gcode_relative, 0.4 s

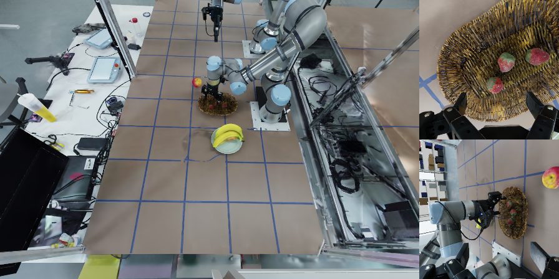R 395 33 344, 0 82 -58, 0 -58 -82, 88. L 411 310 81, 0 0 -100, -87 50 0, 88. Camera 454 1131 1030, -3 -48 -88, -100 -1 4

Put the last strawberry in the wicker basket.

T1 G91 G1 X-0.6 Y0.0 Z5.1
T2 G91 G1 X0.1 Y0.5 Z7.9
